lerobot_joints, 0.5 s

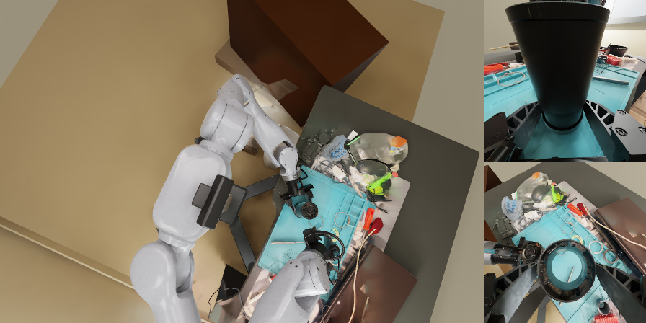R joints 19 -48 -19 -117 132 41 -36, 409 3 215, 35 35 -87, 70 -71 -1, 76. L joints 112 -47 -72 -109 -24 4 -18, 362 96 23, 65 -66 -38, -71 -71 1, 59. Camera 120 14 1039, -7 17 -98, 92 39 0
{"right_j1.pos": 18.7, "right_j2.pos": -48.2, "right_j3.pos": -19.2, "right_j4.pos": -116.6, "right_j5.pos": 131.6, "right_j6.pos": 41.0, "right_j7.pos": -35.7, "right_grip.pos": 92, "left_j1.pos": 111.7, "left_j2.pos": -47.0, "left_j3.pos": -72.5, "left_j4.pos": -109.3, "left_j5.pos": -24.3, "left_j6.pos": 4.2, "left_j7.pos": -17.7, "left_grip.pos": 72}

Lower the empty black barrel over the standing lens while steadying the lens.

{"right_j1.pos": 22.0, "right_j2.pos": -60.2, "right_j3.pos": -18.5, "right_j4.pos": -117.9, "right_j5.pos": 142.7, "right_j6.pos": 32.1, "right_j7.pos": -44.3, "right_grip.pos": 72, "left_j1.pos": 111.7, "left_j2.pos": -47.0, "left_j3.pos": -72.5, "left_j4.pos": -109.3, "left_j5.pos": -24.3, "left_j6.pos": 4.2, "left_j7.pos": -17.7, "left_grip.pos": 54}
